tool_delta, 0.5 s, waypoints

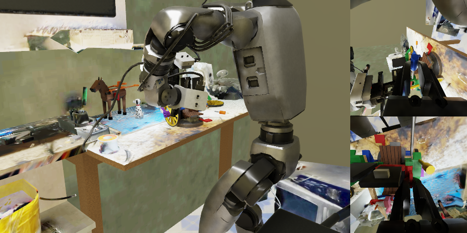R -3 177 903, 8 99 -8, -82 2 -57, 5. L 55 191 804, 57 27 78, -18 96 -20, 12. Camera 302, 0 29 96, 100 0 0

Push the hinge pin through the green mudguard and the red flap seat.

R500500500500500500495 L500496504501500500488
